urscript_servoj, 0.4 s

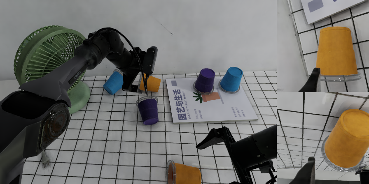R joints 6 89 -35 57 53 50, 207 -121 89, -3 67 -74, -99 -11 -5, 97. L joints -22 134 -122 -21 57 97, 510 39 103, 30 -42 -86, -87 24 -42, 88. Camera 13 37 584, 67 2 -74, 0 -100 -3
servoj([0.0976, 1.5446, -0.6075, 0.9877, 0.9225, 0.8685]) # right
rq_move(2) # right
servoj([-0.3887, 2.3458, -2.1234, -0.3593, 0.9882, 1.6936]) # left
rq_move(27) # left

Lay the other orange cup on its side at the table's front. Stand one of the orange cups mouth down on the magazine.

servoj([0.0287, 1.5508, -0.5109, 1.1236, 0.9873, 0.7516]) # right
rq_move(0) # right
servoj([-0.3782, 2.3730, -2.1385, -0.3851, 0.9594, 1.7503]) # left
rq_move(26) # left
